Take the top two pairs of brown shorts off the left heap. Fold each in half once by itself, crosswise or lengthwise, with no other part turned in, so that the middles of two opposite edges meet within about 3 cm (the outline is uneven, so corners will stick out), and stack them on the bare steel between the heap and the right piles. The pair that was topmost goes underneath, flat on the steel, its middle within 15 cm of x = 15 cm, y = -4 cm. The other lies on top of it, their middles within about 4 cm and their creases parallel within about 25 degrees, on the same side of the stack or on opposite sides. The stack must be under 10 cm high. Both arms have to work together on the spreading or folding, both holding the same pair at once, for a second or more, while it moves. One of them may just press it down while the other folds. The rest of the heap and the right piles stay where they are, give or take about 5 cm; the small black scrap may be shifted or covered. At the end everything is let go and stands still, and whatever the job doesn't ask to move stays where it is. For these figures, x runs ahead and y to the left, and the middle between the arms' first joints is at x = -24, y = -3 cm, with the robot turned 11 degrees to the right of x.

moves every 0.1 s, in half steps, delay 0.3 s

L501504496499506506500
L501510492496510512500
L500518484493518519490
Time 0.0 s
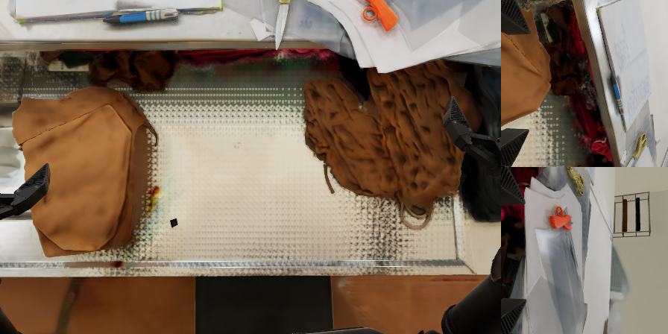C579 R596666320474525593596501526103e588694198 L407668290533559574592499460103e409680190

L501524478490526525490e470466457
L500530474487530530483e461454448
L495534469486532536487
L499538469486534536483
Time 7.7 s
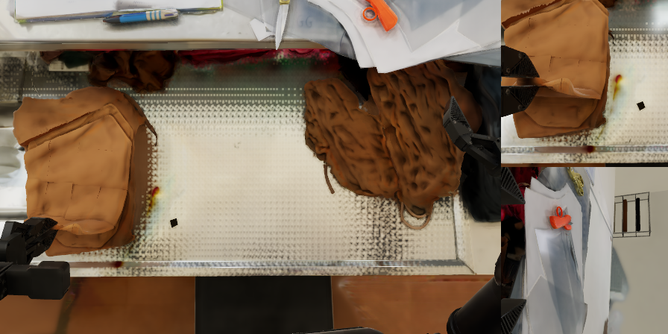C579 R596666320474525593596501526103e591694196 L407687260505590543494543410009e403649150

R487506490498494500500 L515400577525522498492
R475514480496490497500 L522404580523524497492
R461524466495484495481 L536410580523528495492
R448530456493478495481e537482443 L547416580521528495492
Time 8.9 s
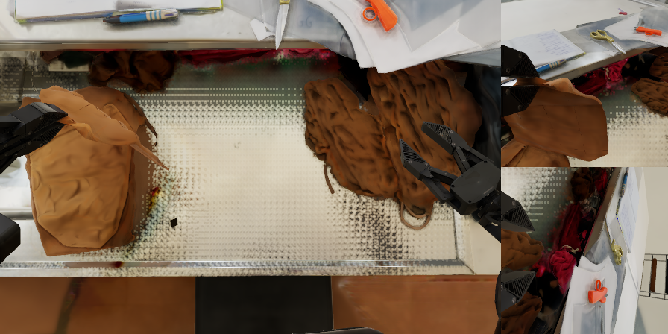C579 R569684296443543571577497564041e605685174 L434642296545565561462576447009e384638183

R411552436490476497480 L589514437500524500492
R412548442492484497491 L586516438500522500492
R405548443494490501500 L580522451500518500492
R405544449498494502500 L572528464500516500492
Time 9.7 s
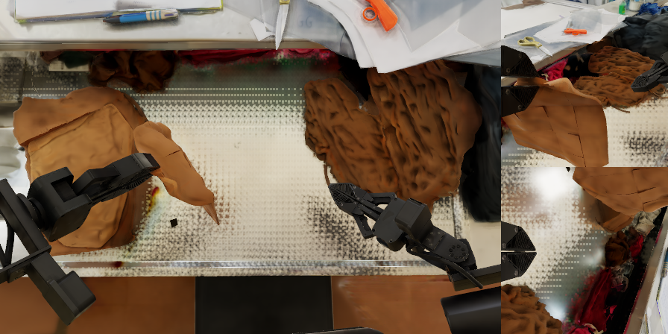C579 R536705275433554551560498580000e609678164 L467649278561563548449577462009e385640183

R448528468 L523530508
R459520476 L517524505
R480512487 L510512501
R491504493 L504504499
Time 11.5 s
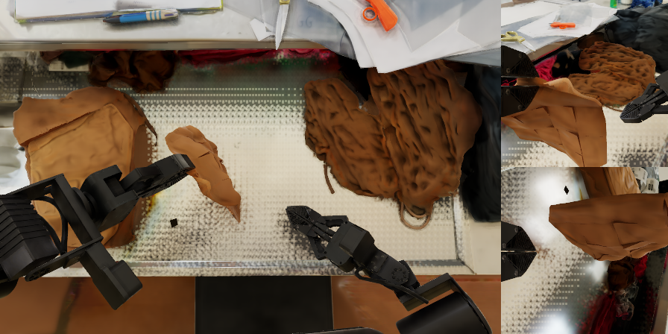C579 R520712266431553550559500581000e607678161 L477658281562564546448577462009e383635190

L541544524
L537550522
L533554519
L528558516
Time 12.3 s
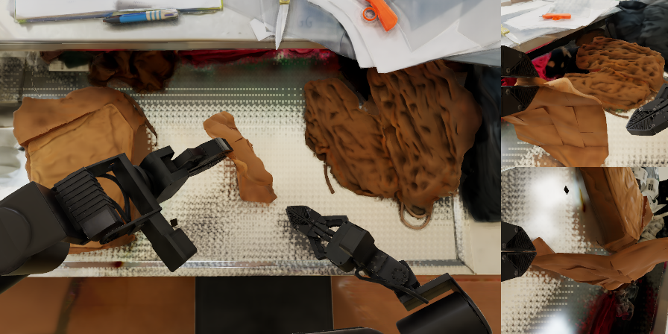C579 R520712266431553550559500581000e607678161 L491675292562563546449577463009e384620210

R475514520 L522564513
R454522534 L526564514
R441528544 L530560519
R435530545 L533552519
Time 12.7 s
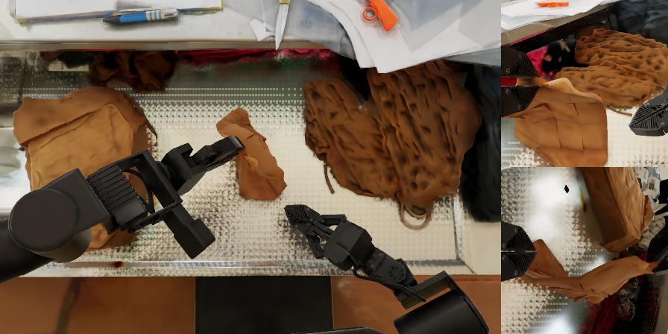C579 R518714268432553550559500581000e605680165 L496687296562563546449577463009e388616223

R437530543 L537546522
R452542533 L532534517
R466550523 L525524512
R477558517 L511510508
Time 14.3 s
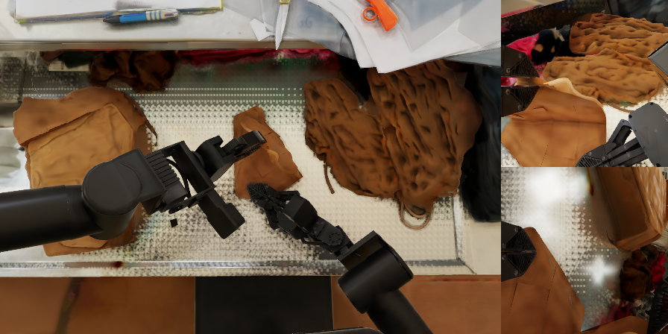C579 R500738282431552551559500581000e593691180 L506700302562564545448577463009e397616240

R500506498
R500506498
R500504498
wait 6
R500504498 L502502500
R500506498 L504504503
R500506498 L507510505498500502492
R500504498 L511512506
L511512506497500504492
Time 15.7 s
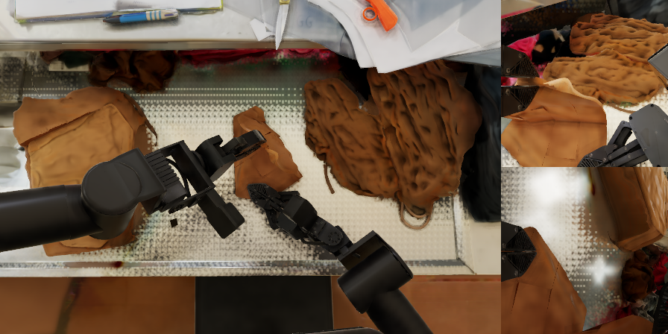C579 R500738281431552550559500581000e593691180 L506700302562564545448577463009e398616241

L512514504
L504516501495500503492
Re509498507 L497520495493500505492
Re509498507 L488522488493500507492
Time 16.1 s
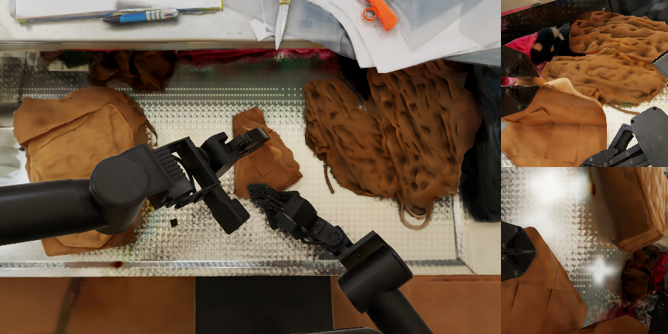C579 R500738281431552550559500581000e594691180 L508701304561565545447576463009e400616244

R502504498 L480522485493498507492
R502504498 L476524482493498507492
R500504498 L476524482493498507492
R500504498 L476526484493498507492
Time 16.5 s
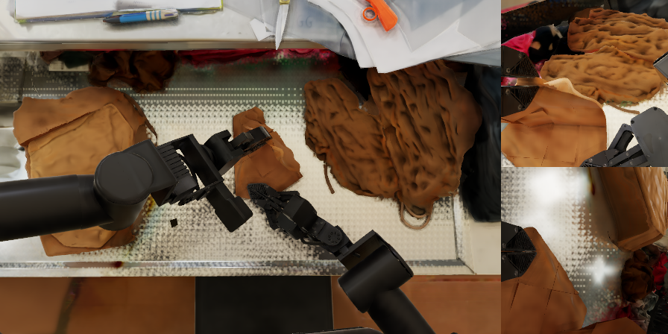C579 R500738282431552551559500581000e594691181 L508702303560567543445574461009e401615244

R500504498 L474526484493498507492
R500504498 L472526482493498509492
R500504498 L474526484493498507492
R501504496 L478520487495498505492
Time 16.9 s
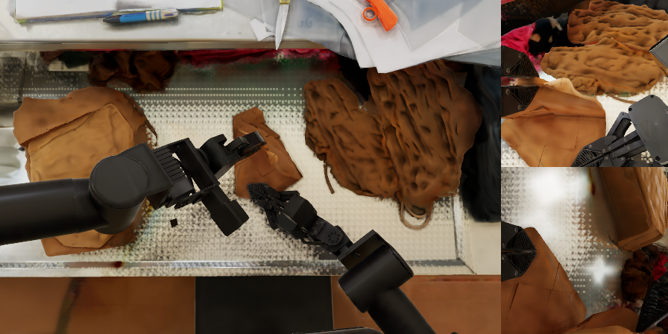C579 R500738282431552551559500581000e594691181 L505704301558570541442571459009e399615243

R501504496 L480516487497500506492
R507488491 L482516487497500506492
R516472486 L482516487495500505492
R539452471 L478520485495500505492
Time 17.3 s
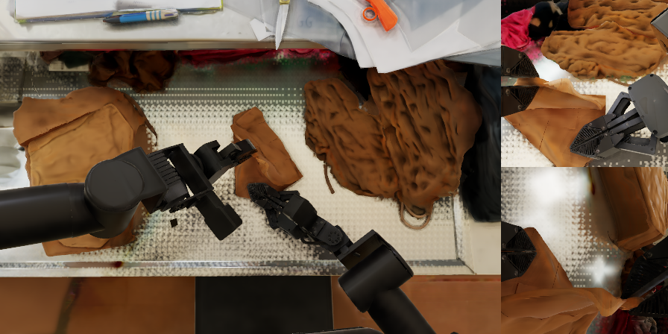C579 R500738282431552551559500581000e595691180 L500708298554575539439567457009e398615241

R559436460 L474524482495500507492
R570426454 L471532475493500509492
R572426450 L472534473493500509492
R554424464 L472538473493500509492
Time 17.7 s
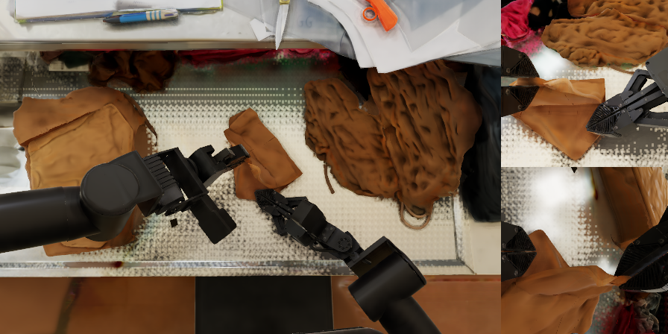C579 R508733275432554549559501581000e601686175 L495712295550578537436562454009e397615240

R534420477 L474540474491500509492
R515424492 L476544474490500511492
R504434499 L475548476490500511492
R497454504 L479548477493500509492
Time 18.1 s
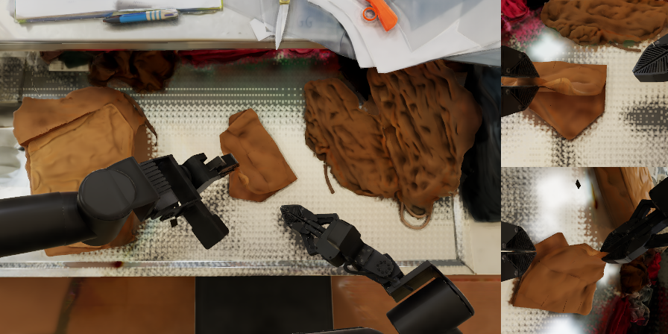C579 R520721267432555549559501581000e610678166 L490719291545583533433556452009e396616239

R495470505 L481548479493500509492
R495480505 L485546481493500507492
R493480505 L488544484495500505492
R493480505 L492534487
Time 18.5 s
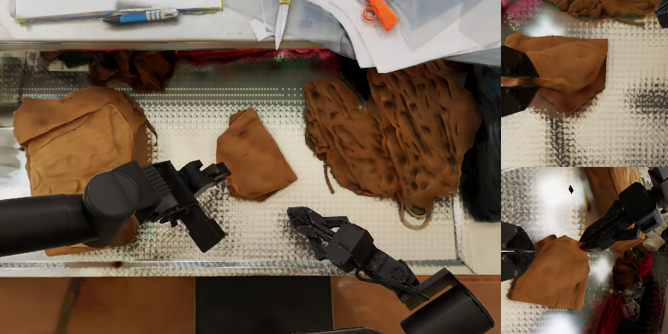C579 R521715266432554549559501581000e612676164 L485727288539587529429549449009e397618241

R493480505 L496526487495502503492
R495486505 L497516491
R497492504 L501508492
R500494502 L501506492
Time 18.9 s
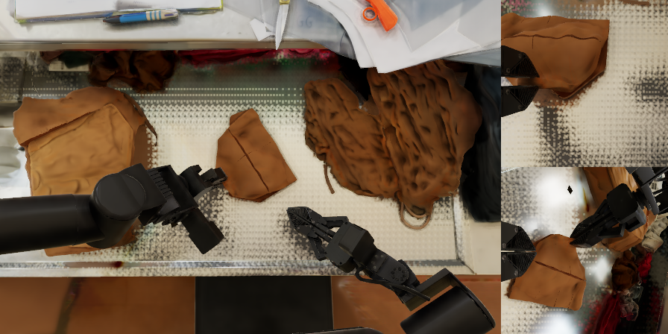C579 R520713266432554550559501581000e612676164 L483733287537589528428546448009e399619243

L501504492
L501504494
L501504494
L501504494
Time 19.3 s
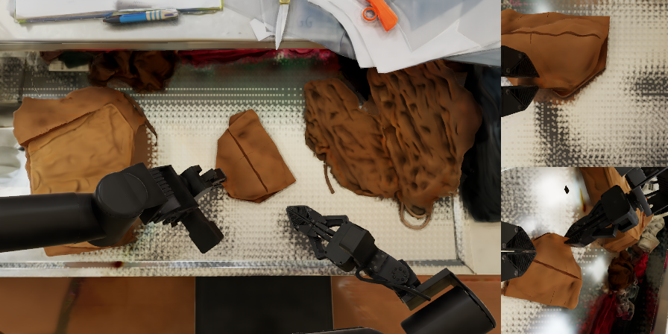C579 R520712266431553550559500581000e612676164 L483734287537589527428546448009e399620243

L501502496
hold
hold
L500500498500500500521
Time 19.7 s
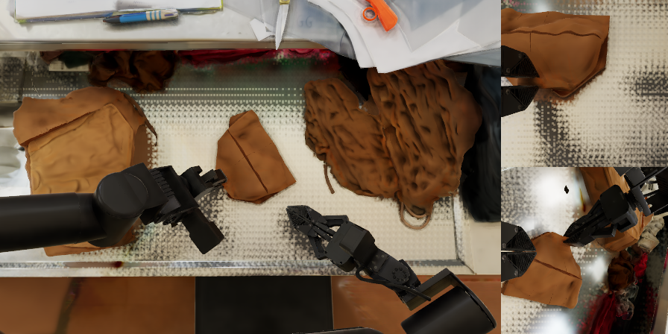C579 R520712266431553550559500581000e612676164 L483734286537589527427545448009e399620243

L500500498500500500521
L500500500500500500517
L500500500500498500507
hold
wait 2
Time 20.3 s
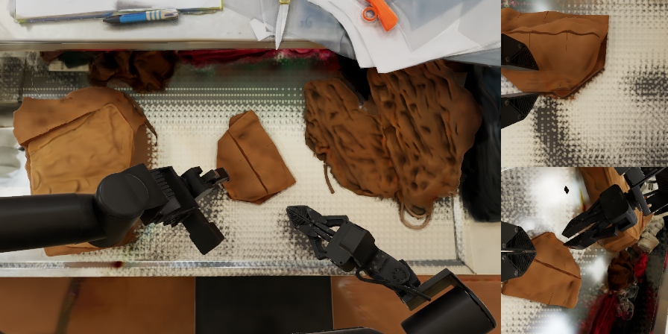C579 R520712266431553550559500581000e612676164 L483734286536589527428545448028e399620243

hold
L496490499
L492482497
L487462494
L481448491
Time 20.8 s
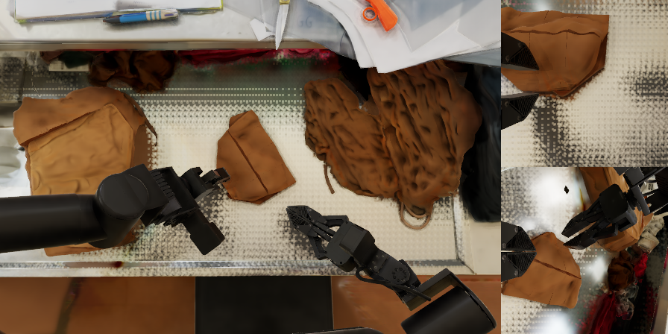C579 R520712266431553550559500581000e612676164 L483734285536589526428545447029e398619242

L479424491
L475406490
L473392494
L470388497505496497500
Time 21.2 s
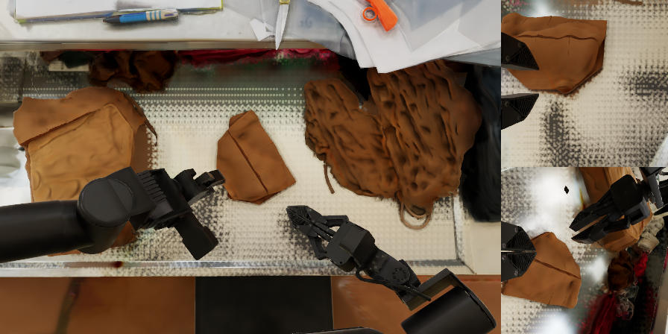C579 R520712266431553550559500581000e612676164 L479724282536590525427544447029e393617233

L461400502505488497500
L451416505505484497500
L437442505502476498500
L426460509502468498500
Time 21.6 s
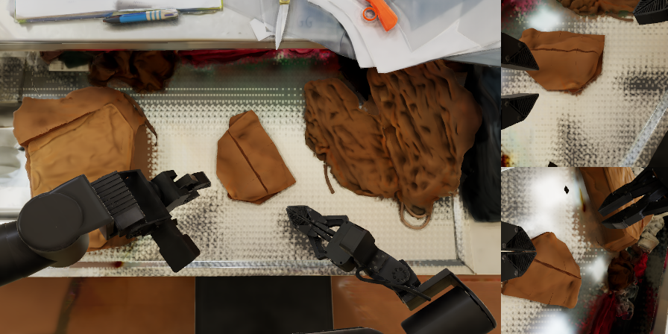C579 R520712266431553550559500581000e612676164 L472705278534590526428543445029e385620214

L418474508500464498500
L412482505498462498500
L409488502498462500506
L407492502498462500506
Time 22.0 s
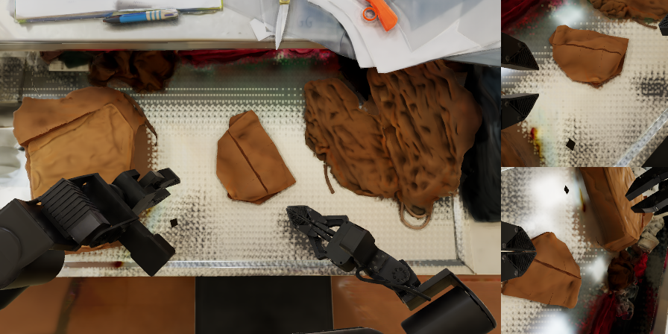C579 R520712266431553550559500581000e612676164 L456697278527591531440541432029e383635193

L405494500496462499506
L403494499496462501500
L403492501496462501500
L403494499496462501500e516524474
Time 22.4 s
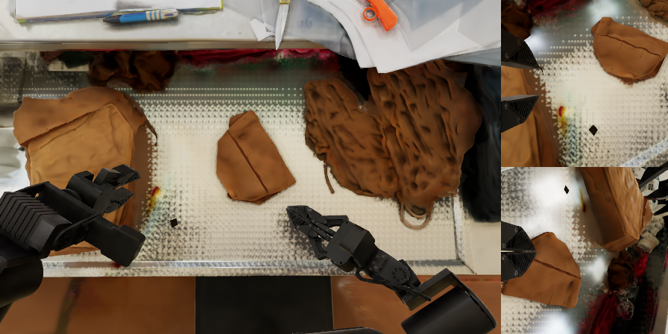C579 R520712266431553550559500581000e612676164 L437695278518592534460539417034e387646180

L408498494498464502500e516520474
L418498492498466502500
L433510474496474501500
L449520462496482501500
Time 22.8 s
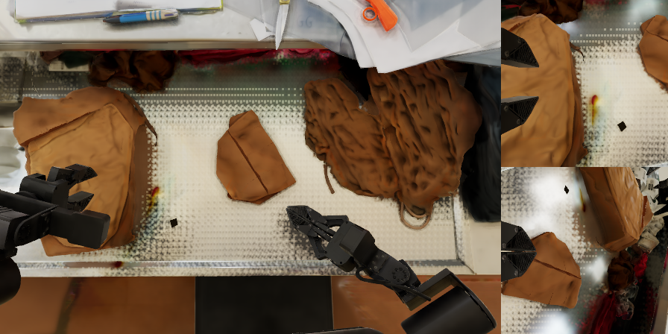C579 R520712266431553550559500581000e612676164 L418694278507593535483536408036e390650173

L468536443494488501500
L482544429492494499500
L494548420492498499500
L494548418492498501500e544490424
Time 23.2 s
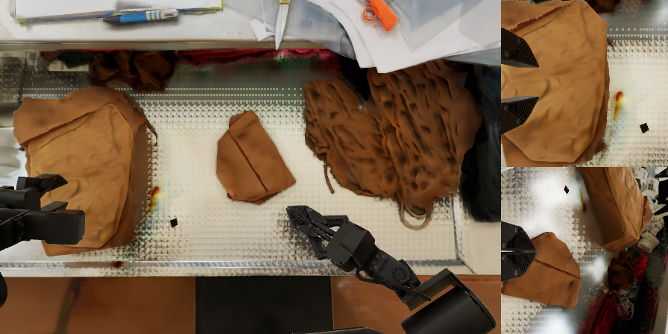C579 R520712266431553550559500581000e612676164 L407697271501594533495533406036e395652165

L497544427494498499500e540484433
L496540433494498499500
L495530451
L497522465496498499500
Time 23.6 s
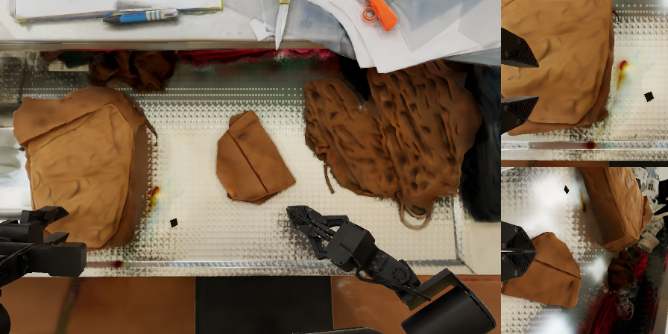C579 R520712266431553550559500581000e612676164 L406706256501596528495528404036e403653152

L499512482
L499504494
hold
hold
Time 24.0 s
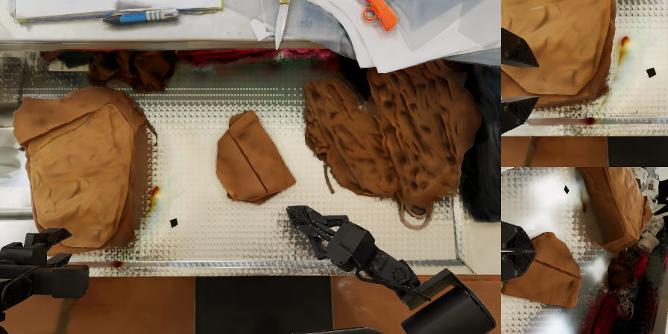C579 R520712266431553550559500581000e612676164 L405711248501597526497526403036e407651146

hold
L499514504
L499526508
L501540508
L500548512500502500500
L500540510
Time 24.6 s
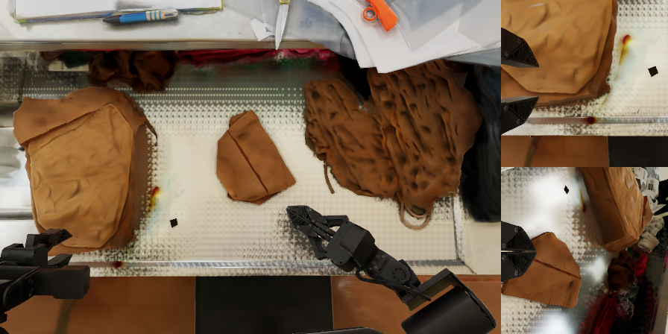C579 R520712266431553550559500581000e612676164 L405713248501597526496526404036e407651146

L501528508
L501518508
L501514506
L499508504500500500464
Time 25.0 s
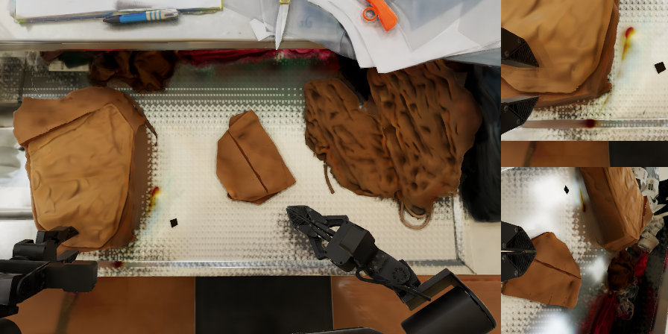C579 R520712266431553550559500581000e612676164 L405721250501597526496526404036e406652148

L500504502500500500464
L498504498500500500474
L500500502502500500489
L500498502500498500492
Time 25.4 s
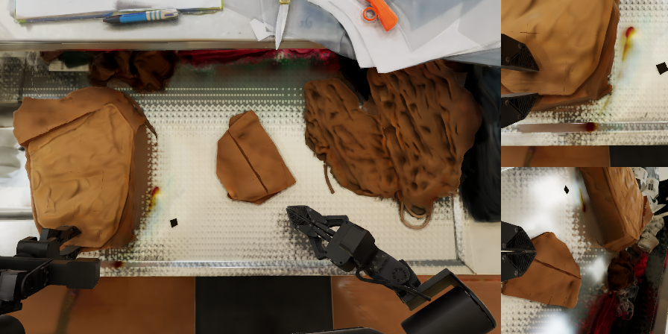C579 R520712266431553550559500581000e612676164 L405722250501597525495525403011e406652148

L500498502500498500492
L500500502500500500492
hold
hold
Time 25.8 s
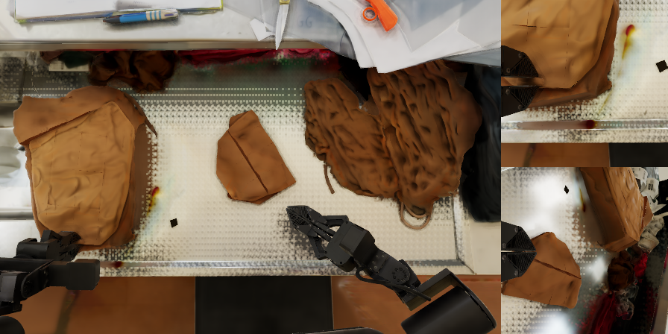C579 R520712266431553550559500581000e612676164 L405722250501597526496526403009e406652148

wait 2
L500488502
L500476502
L499454508504500501492
L498440512508500501492
L499420522512500500492
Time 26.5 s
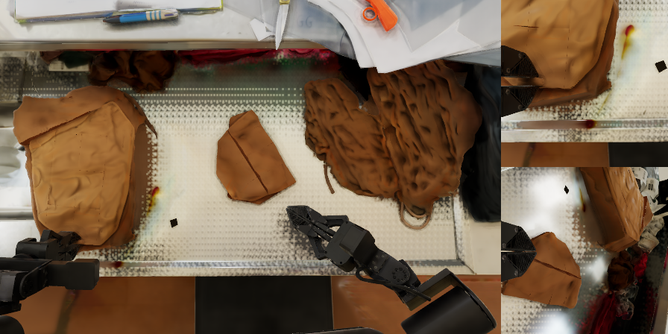C579 R520712266431553550559500581000e612676164 L405720250501597525495525403009e406652148

L497404530516500500492
L498394540520502501492
L499390546522504499492
L500388557524510500492
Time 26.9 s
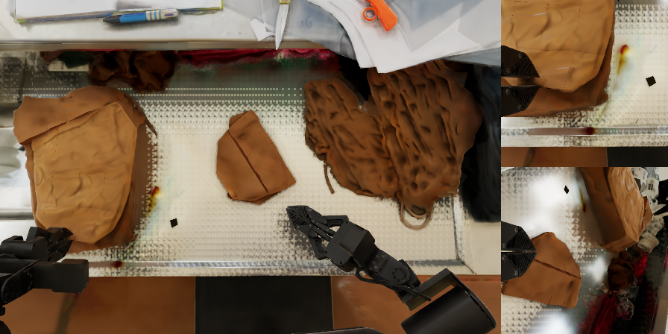C579 R520712266431553550559500581000e612676164 L406705254502595532496532405009e406652149

L500386565526512500492
L501390571526516500492
L505392574527518498492
L513398575525522498492
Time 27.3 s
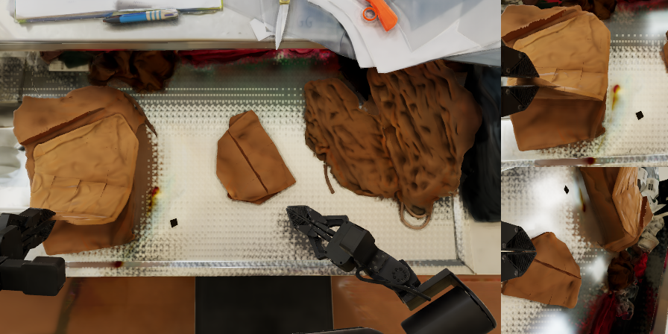C579 R520712266431553550559500581000e612676164 L407683265507588547491547412009e402654154

L523402576525524498492
L537410578523526495492
L547416578519528495492
L558426571517528494492
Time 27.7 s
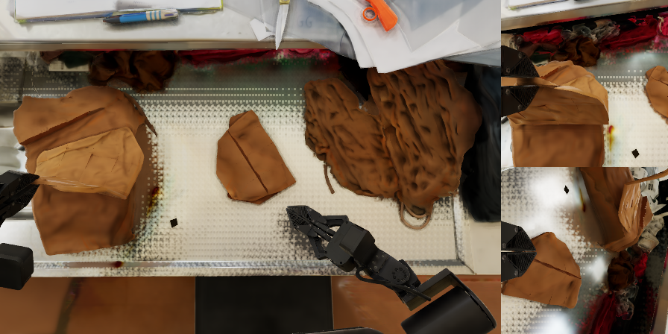C579 R520712266431553550559500581000e612676164 L410663280517578560480562424009e394651166

L567432565517530496492
L574448544513530496492
L579460526509528497492
L583474500506526499492
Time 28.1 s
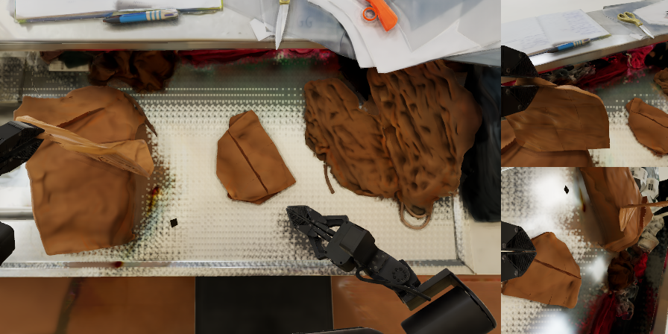C579 R520712266431553550559500581000e612676164 L422647295534569564469573439009e387644179

L588482481504526499492
L593494459502524498492
L595502446502524500492
L596506442500524500491
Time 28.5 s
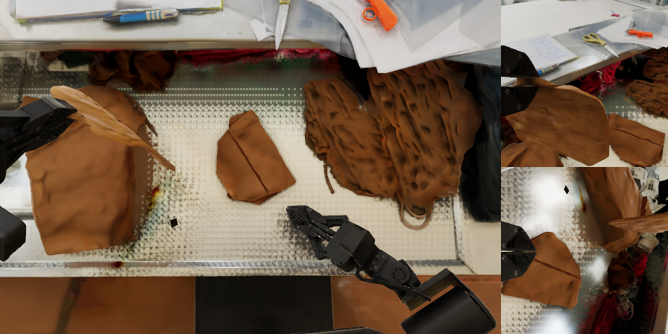C579 R520712266431553550559500581000e612676164 L439641296548564560460576449009e384638186

L594506443500522500491
L588512455500518500491
L582518464500518500491
L572528477500514502491
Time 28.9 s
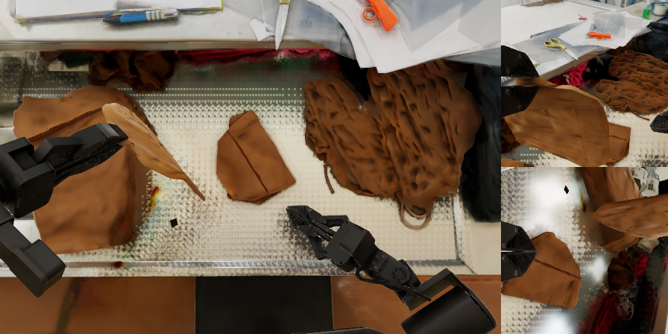C579 R520712266431553550559500581000e612676164 L458641285557564552453577457009e384638187

L562534489500510502491
L549534497498506502491
L536534505
L525528508
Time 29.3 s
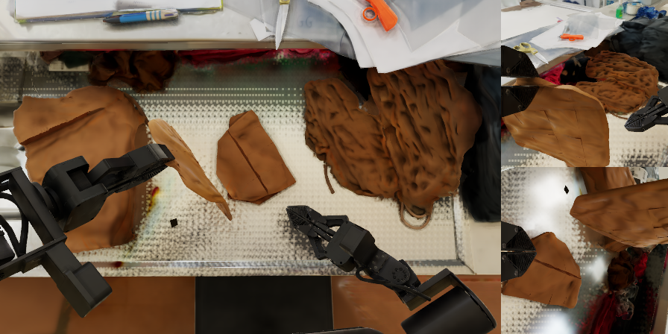C579 R520712266431553550559500581000e612676164 L473645281562563547449577463009e383635190

L519524505
L510514501
L505506497
hold
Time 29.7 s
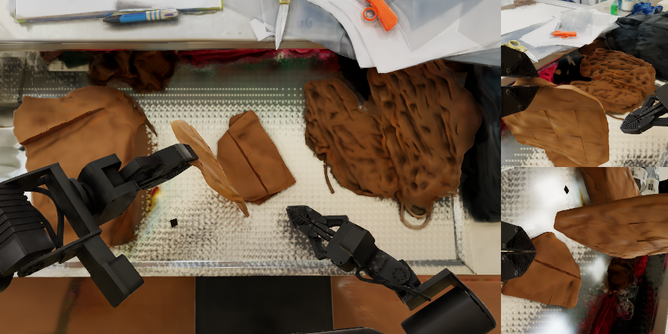C579 R520712266431553550559500581000e612676164 L479650283562564546448577462009e382632193

hold
hold
hold
hold
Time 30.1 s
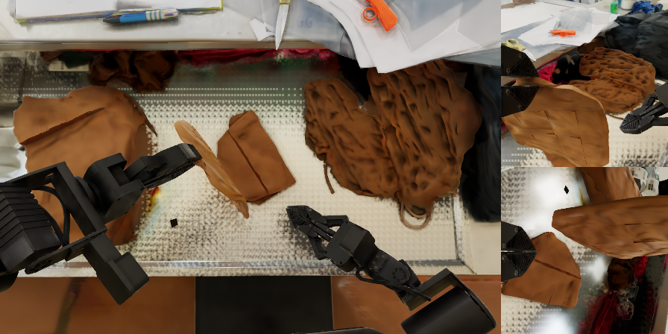C579 R520712266431553550559500581000e612676164 L479651283562564546448577462009e382631194

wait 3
L507506505
L514512512
L528524518
L535530525
L539538524
